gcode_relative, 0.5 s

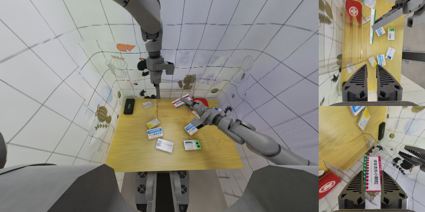R 458 -150 255, 80 45 -39, 4 61 79, 69. L 469 35 313, -12 -6 -99, -99 -7 12, 36. Base. Head 0 53. Camera 53 25 745, 60 1 -80, 1 -100 0

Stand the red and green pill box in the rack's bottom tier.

T1 G91 G1 X-0.1 Y0.3 Z0.2 A-0.1 B-0.1 C0.1 S66.0
T2 G91 G1 X4.8 Y-182.7 Z31.1 A-13.1 B-3.7 C-0.5 S36.3
